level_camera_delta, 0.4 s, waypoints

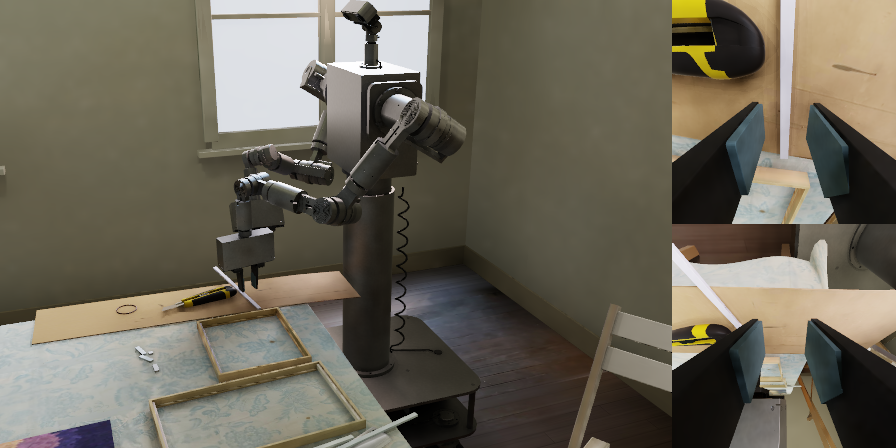R -220 769 1883, 16 87 -47, 94 1 33, 31. L -246 813 1734, 0 100 1, 86 -1 52, 31. Base. Camera 864, 0 34 94, 100 0 0

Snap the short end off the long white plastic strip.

R500500500500500500499 L503535496500500499499 B500500500
